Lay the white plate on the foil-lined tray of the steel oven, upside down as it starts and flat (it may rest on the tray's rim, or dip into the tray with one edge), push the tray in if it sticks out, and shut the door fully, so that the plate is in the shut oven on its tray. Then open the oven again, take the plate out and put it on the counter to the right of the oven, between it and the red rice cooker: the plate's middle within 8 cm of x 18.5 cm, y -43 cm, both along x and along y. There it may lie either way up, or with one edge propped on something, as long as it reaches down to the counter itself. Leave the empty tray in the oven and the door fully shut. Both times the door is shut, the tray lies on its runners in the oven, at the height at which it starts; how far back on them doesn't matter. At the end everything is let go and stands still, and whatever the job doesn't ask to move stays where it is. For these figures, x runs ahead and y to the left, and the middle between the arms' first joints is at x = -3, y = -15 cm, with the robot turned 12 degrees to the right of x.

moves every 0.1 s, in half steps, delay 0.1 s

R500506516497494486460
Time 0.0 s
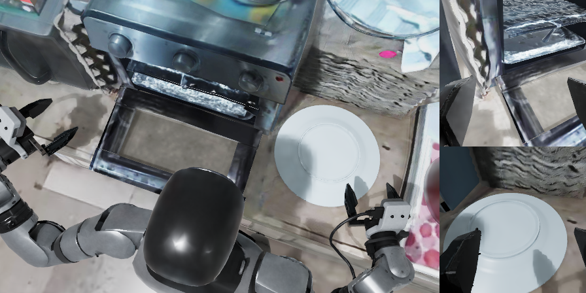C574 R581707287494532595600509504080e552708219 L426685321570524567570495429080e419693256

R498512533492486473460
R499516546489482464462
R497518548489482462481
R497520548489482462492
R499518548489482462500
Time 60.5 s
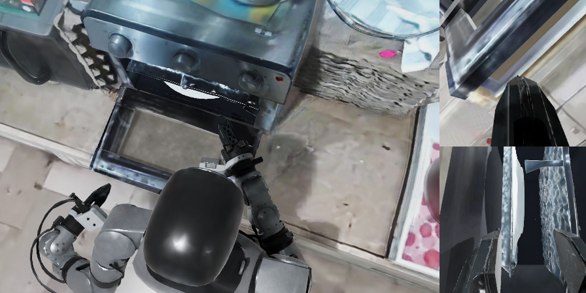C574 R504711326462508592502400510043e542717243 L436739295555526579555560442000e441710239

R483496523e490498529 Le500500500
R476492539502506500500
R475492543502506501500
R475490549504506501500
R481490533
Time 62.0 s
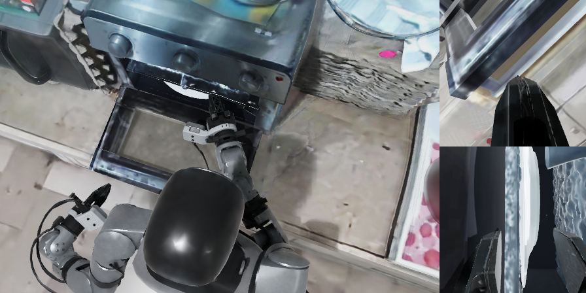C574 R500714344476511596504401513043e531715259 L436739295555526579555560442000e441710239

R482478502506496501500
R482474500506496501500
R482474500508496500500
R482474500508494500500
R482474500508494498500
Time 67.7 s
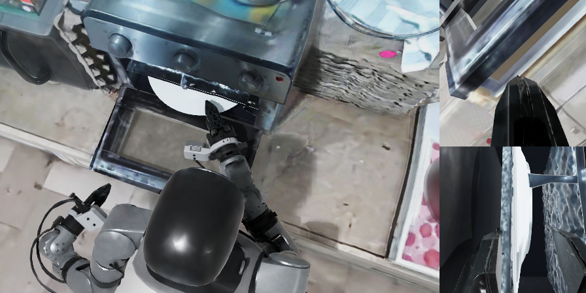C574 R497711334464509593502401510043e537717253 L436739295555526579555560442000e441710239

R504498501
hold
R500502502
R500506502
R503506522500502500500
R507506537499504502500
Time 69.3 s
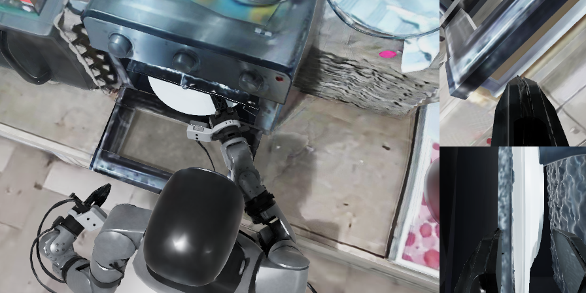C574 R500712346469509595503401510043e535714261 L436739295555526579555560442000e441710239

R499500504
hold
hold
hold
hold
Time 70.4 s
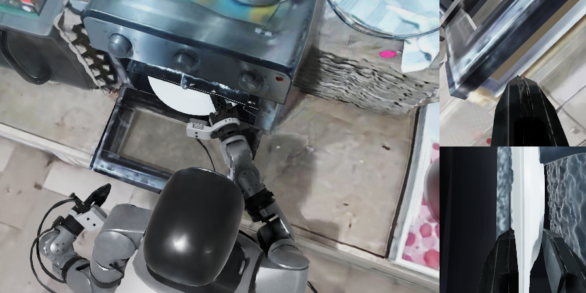C574 R500712347469509595504401510021e534714262 L436739295555526579555560442000e441710239

R500500500500500500479
R500500500500500500479
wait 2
R501492494508500500490
R499484488518500500490
R498482484518498500490
R496482484516496498490
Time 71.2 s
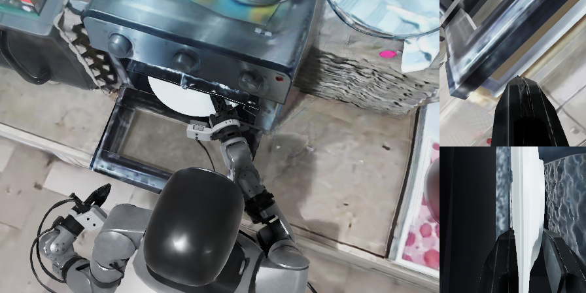C574 R500712346469506595504400508022e535714261 L436739295555526579555560442000e441710239

R496480482512494499490
R494478483512494499490
R495478489512496499490
R497478497510498500490
R496478499510500500490
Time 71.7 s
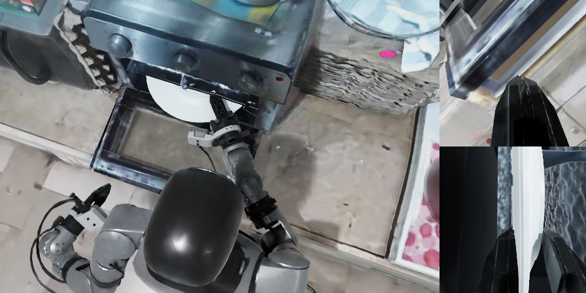C574 R500712343467504594502400505022e536715259 L436739295555526579555560442000e441710239

R496478499511500502490
R496478499511500502490
R496478499511498502490
R496480499509498502490
R496486499
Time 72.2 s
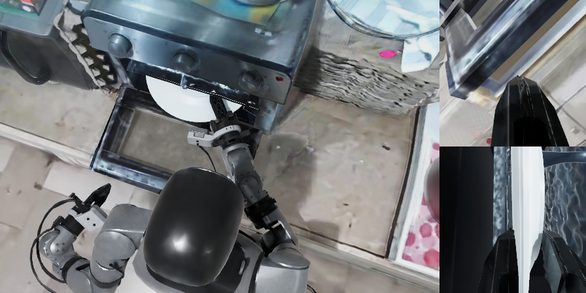C574 R500711343467502594502400503022e536715259 L436739295555526579555560442000e441710239

R500492500
R500496500
hold
hold
hold
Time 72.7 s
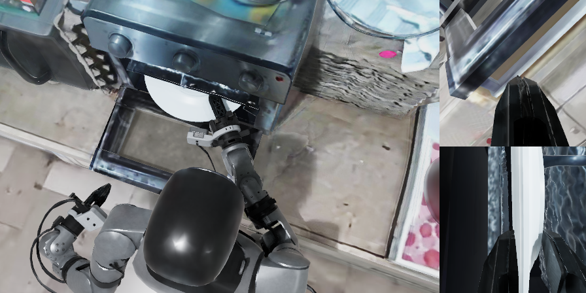C574 R499710343467500594503400501022e536715258 L436739295555526579555560442000e441710239

hold
R493498471498492499490
R486498442496486499490
R483498436496484499490
R482500432499476496490
R487500427503468495490
R489504420506462492490
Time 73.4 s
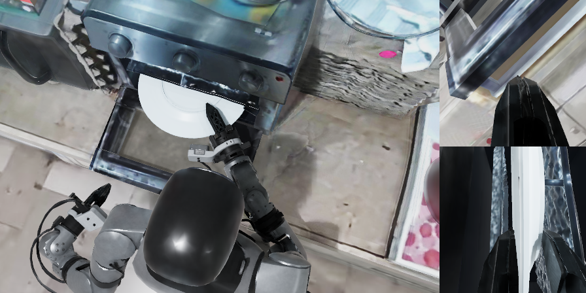C574 R498709332456501590499400501022e541716252 L436739295555526579555560442000e441710239

R490502422511458493490
R496500425515460492490
R503506427512462491490
R513508427512464489490
R524506427514464488490
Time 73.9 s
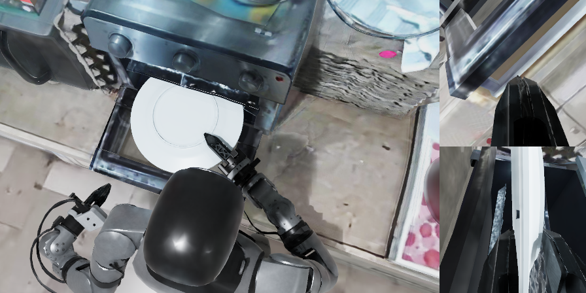C574 R497710315431499572489401489022e555711245 L436739295555526579555560442000e441710239

R536508428514468488490
R542508428514472488490
R535506450510482491490
R543506457509486494490
R553506456509490496490
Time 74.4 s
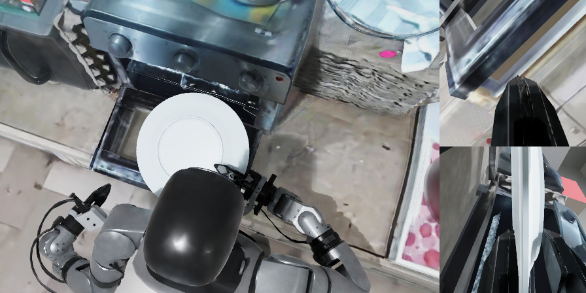C574 R503712300415500552484405474022e566701239 L436739295555526579555560442000e441710239

R557512462507494494490
R559510463508500498490
R567506463511506502490
R565508470510510500490
R567504472511518502490
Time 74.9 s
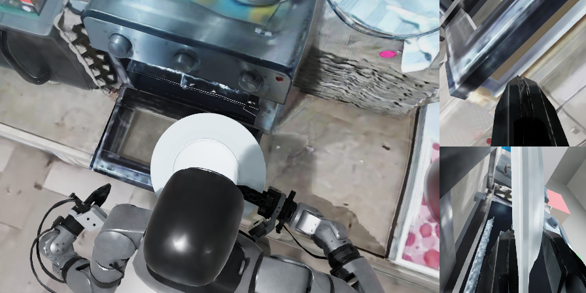C574 R513713289411499546484408466022e570693231 L436739295555526579555560442000e441710239

R573500470511526504490
R570504473508526500490
R572502475509530502490
R577502471507536504490
R570506475502534501490
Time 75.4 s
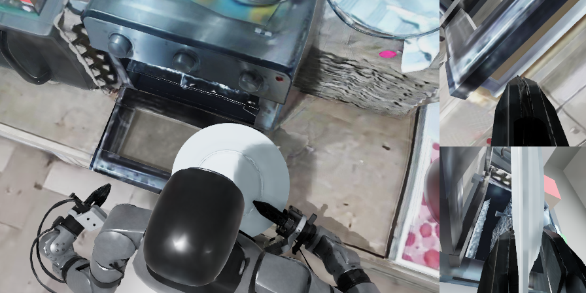C574 R525713281418491557483409461021e570686221 L436739295555526579555560442000e441710239

R570506475501538504490
R577506469498542507490
R582514464492548510490
R578516465489546513490
R572518464487546515490
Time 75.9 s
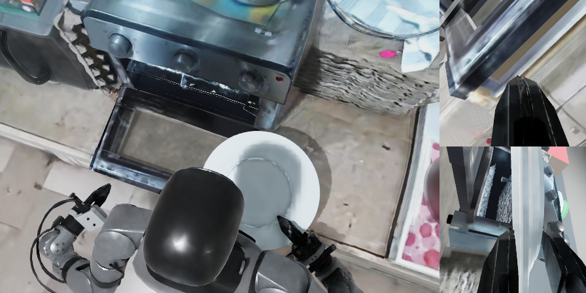C574 R537714273437485576481408466021e566681212 L436739295555526579555560442000e441710239

R567522463484544518490
R562526460482542519490
R560526459480542519490
R555528456478542520490e470492468
R553528454478542520490e468492469
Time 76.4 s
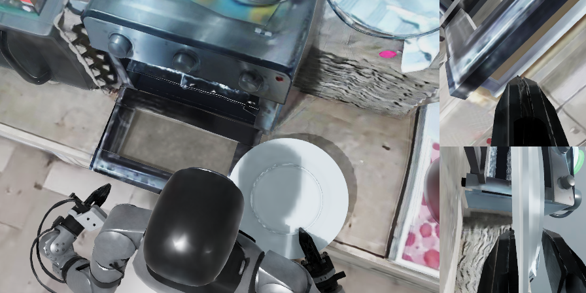C574 R548716266465482592488403477021e562680207 L436739295555526579555560442000e441710239

R551532455480542519490
R551538455479540517490
R543552457477542516490
R535562457476540512490
R524552463477530508490
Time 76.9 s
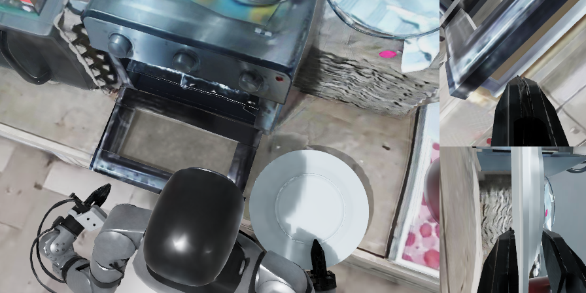C574 R556721259495485599498401485021e555683202 L436739295555526579555560442000e441710239

R515550470478520503490
R510544475482514500490e474512488
R508548475482514500490e472514488
R507542476482510500490
R507532476482506500490
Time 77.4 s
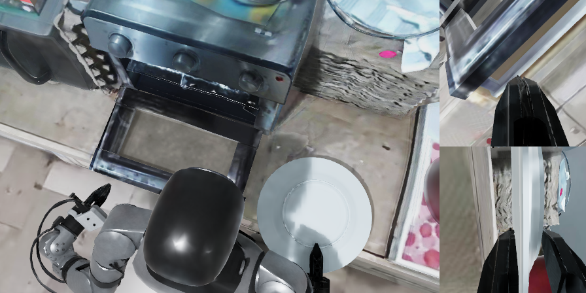C574 R558729258510490599500400490021e549688200 L436739295555526579555560442000e441710239

R507530476484504500490
R505532476484504500490
R505534476484504500490
R502534475484502502490
R504530474484502500490
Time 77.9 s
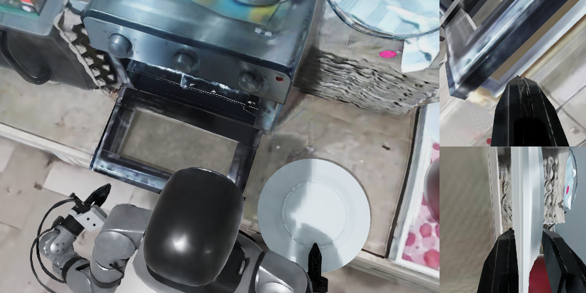C574 R558732258512492599500400492021e548690200 L436739295555526579555560442000e441710239

R504524474484502500490
R504518474485502499490
R504518474485502499490e489492490
R504516474485502499490e489492490
R506516474485502499490
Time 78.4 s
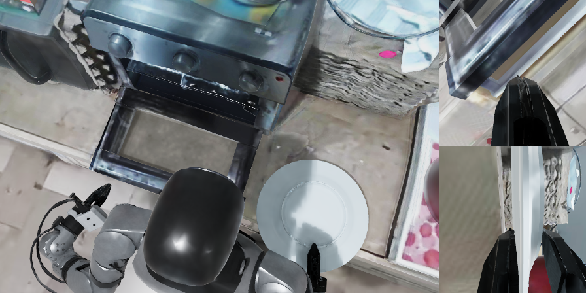C574 R558734257512494599501400494021e548691201 L436739295555526579555560442000e441710239

R506512482490502500490
R504506489
R500504492
R501502496
hold
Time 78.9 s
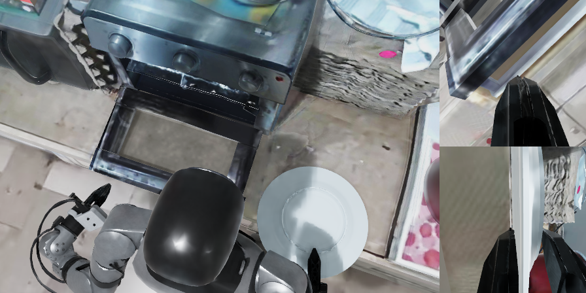C574 R558736255512499599501400499021e547690200 L436739295555526579555560442000e441710239

hold
hold
hold
R500500500500500500523
R500500500500500500523
R500502500498500500518
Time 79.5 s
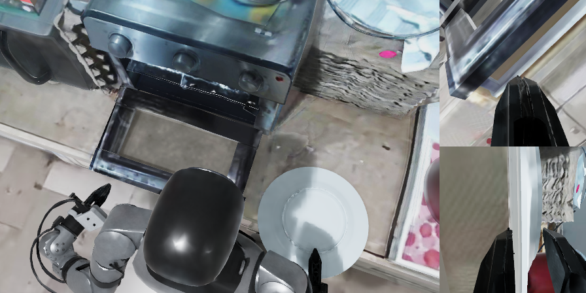C574 R558735255513498599501400498033e547690200 L436739295555526579555560442000e441710239

R498508499
R498508499
R498506499
R500504498
R500506498
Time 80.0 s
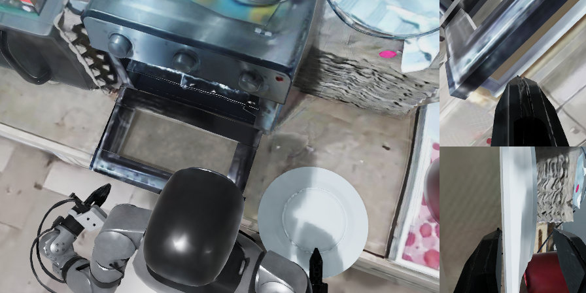C574 R558735255513498599501400498043e547690200 L436739295555526579555560442000e441710239

R499508496
R495510479498502499500
R494506465496502499500
R493506461
R492504467496502501500
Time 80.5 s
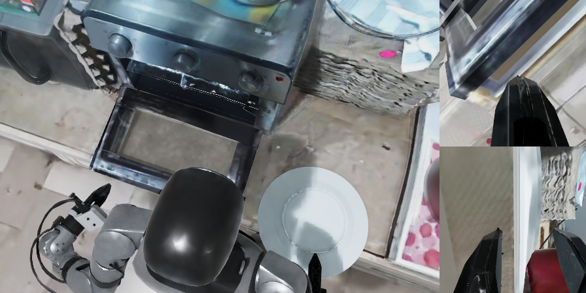C574 R558737251514501599501400500043e546690199 L436739295555526579555560442000e441710239

R493504471496502501500
R494502475
R495504479
R495504481496500501500e482498492
R495504479e480498493
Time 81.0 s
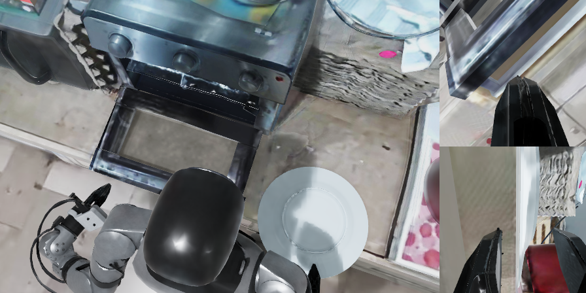C574 R557737246515502599501400502043e544689198 L436739295555526579555560442000e441710239

R497502480496502501500
R498502484
R498500490
R499500494
R499500496
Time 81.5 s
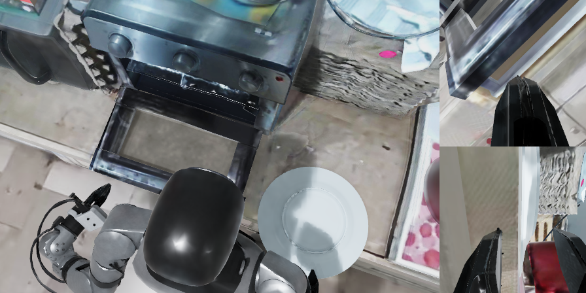C574 R556737243516504599502400504043e542689197 L436739295555526579555560442000e441710239

R499500496
hold
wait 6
R500500500500500500460
R500500500500500500460
R500500500500500500471
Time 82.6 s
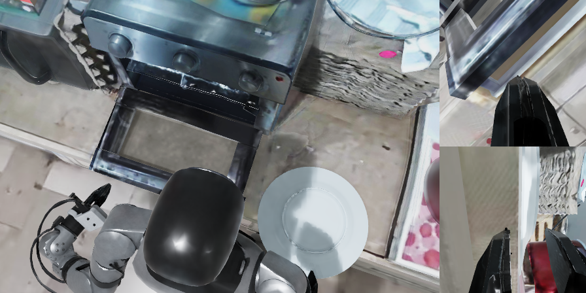C574 R556738242516505599502400504019e542689197 L436739295555526579555560442000e441710239

R500500500500500500491
R500500500500500500493
R502500500500500500493
R502500500500500500493
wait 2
R510500524 L504502509
R515500544 L508502515
R515500546 L506502517
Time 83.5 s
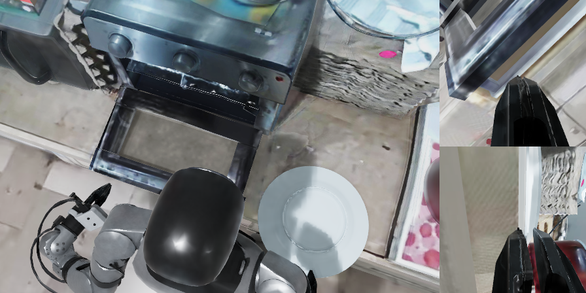C574 R556737244516505599502400504008e542689197 L436739296555526579555560442000e441711240

R516500539 L505502513
R515500536 L505502513
R514500534 L505502513
R513500530 L505502511
R510500524 L502502508
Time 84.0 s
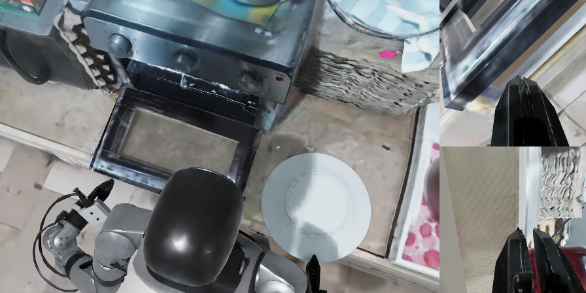C574 R559738252516505599502400504008e544690198 L438740298555527579555560442000e442712240

R509500520 L502500508
R507500513 L505500511
R506500509 L505502513
R503500505 L506502515
R503500505 L505502513
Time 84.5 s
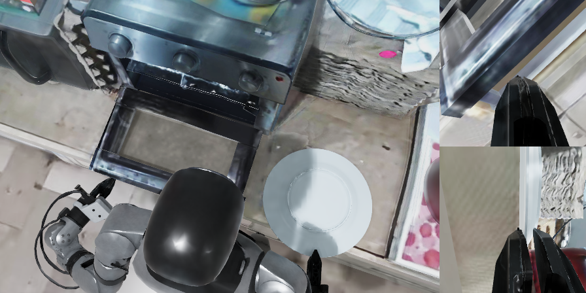C574 R559738254516505599502400504008e544690199 L438740300555527579555560442000e443713241

R503500505 L504500509
R503500505 L504498507
R503500505 L502498508
L504498507
L504498507
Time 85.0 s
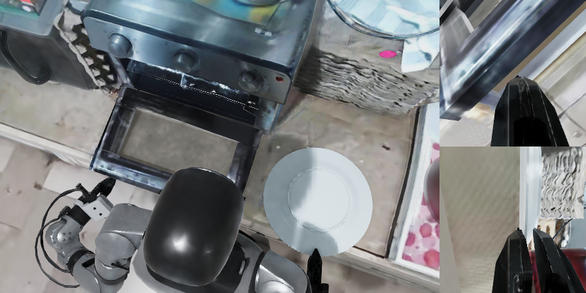C574 R560738255516505599502400504008e544690199 L438741301555528579555560441000e443713241

L504498507
L503498505
L503498505
R500500500500500500537 L503474505504498499500
R500500500500500500537 L503452503
R500496500502500500527 L501426504505500497500
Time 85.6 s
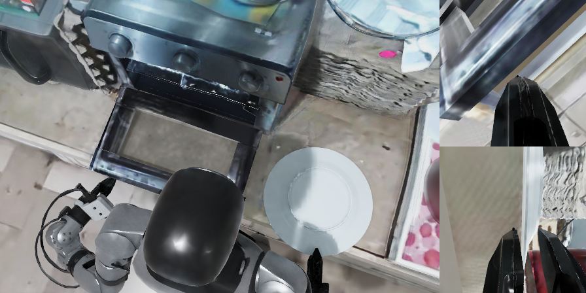C574 R560738255516506599502400506026e544690199 L439740300554528579555559441000e443712240

R500496500502500500508 L501412504504500491500
R497496478 L502404508501498485500
R493496454 L505402511496496484500
R493500452 L505420513497496486500
R489494455 L506420517496496484500
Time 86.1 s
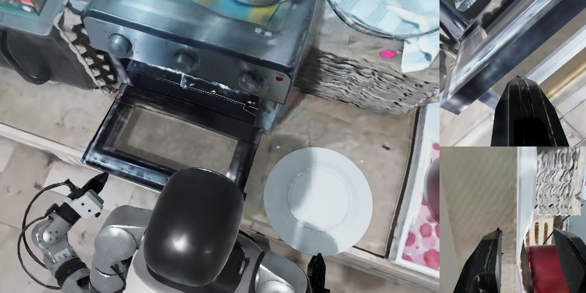C574 R560737251517504598501400504043e544689198 L438724300554530579559553439000e442704230

R487486456496496501500 L507416521494496483500
R489486462 L507422521496496484500
R491466471492498502500 L511418528493494481500
R492446477490498502500 L512410534491494480500
R495456487494498501500 L517406543489494478500
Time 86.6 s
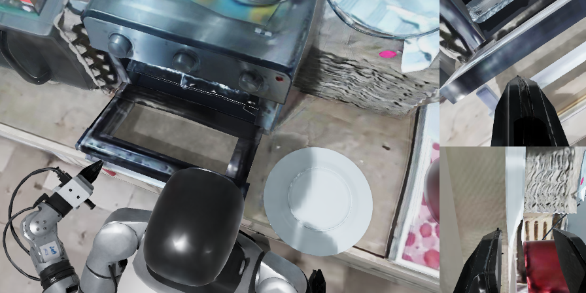C574 R558732242516508598502400508043e543684196 L439708303554530578566542438000e437694226

R500480500e488482493 L517414545489494478500
Re485502495 L513438536490494482500
L513446538488494484500
R497504495 L515444544486494483500
R497504495 L513452538487496487500
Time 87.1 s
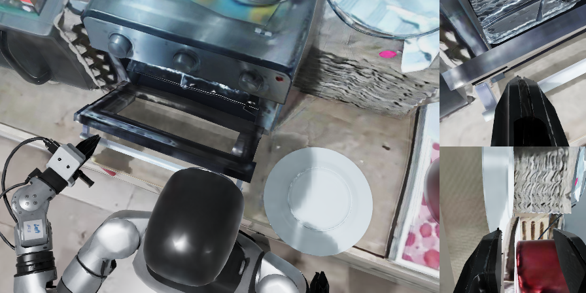C574 R559727242515507599502400507043e542678194 L442692313555529579574528438000e427681230

R497504497 L514456542487496487500
R498502499 L514454548489494488500
L506458544492494492500
L504464544492494494500
L506462550495494497500e479480557
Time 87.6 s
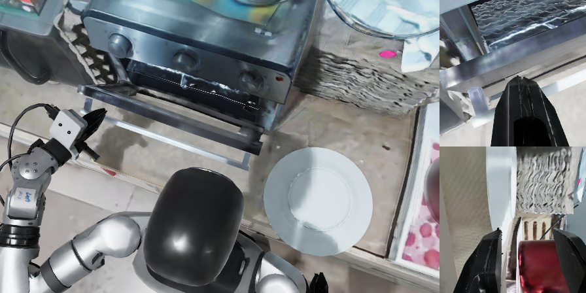C574 R558728241515509598502400509043e542678194 L447683323557531576576517437000e419671240

Re487502497 L505462556498494499500e480482560
Re487502497 L502468551500494498500
L499472548500494500500
L498476544500494500500
L493482530500494500500
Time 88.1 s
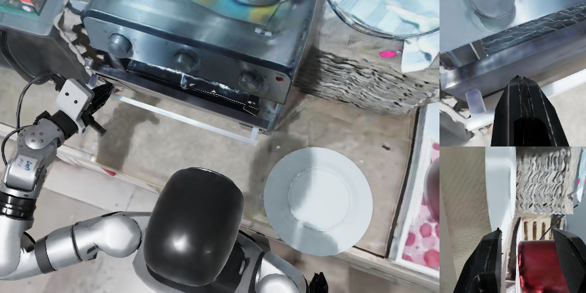C574 R558728241515509598502400509043e541678193 L451677333557532576575516436000e416667253

L492482527501494498500
L492482527502494500500
L492482525502494500500
L486480510502494500500
L483478498504494499500
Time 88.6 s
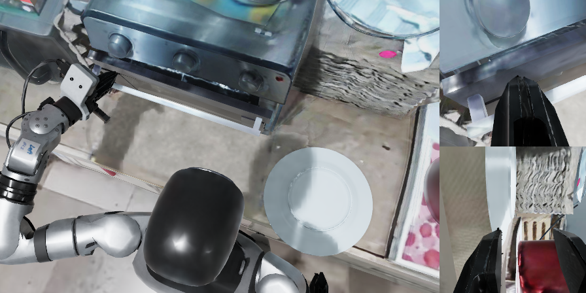C574 R558728241515509598502400509043e541678193 L453676338557533575576515436000e415665258

L482476494504496499500
L486476491
Re487504497 L488474493506498499500
Re487504497 L487472491506498499500
L490476494506498499500
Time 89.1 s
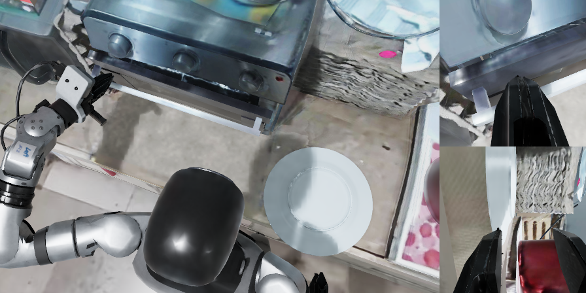C574 R558728241516509598502400509043e540679193 L451675336556534576577515437000e415665257

L491480498506498499500
L492482502506498499500
L492482502506498499500
L492482502506498499500
L490482502506498499500
